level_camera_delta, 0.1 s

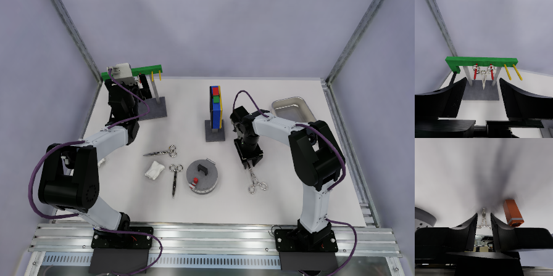R 158 842 389, 1 100 -1, 96 0 28, 32. L -284 623 615, -18 3 98, 98 -2 18, 82. Camera 854, -1 85 52, 100 1 0

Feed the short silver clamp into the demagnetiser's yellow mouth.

R500508499499501501499 L502514491496500501499
